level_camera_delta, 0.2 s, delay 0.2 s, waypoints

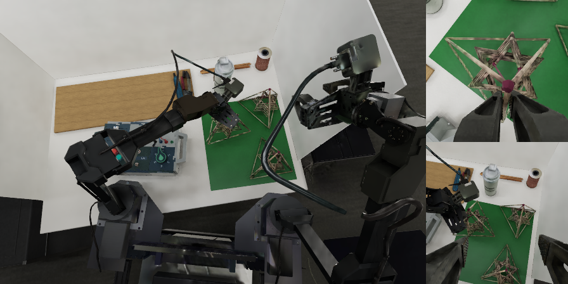R 212 425 244, -24 70 68, 94 0 34, 68. L 42 770 352, 23 94 24, 73 0 -69, 5. Camera 995, 1 95 31, 100 -1 0

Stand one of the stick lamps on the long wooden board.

R500500500500500500500 L498493500500500500495
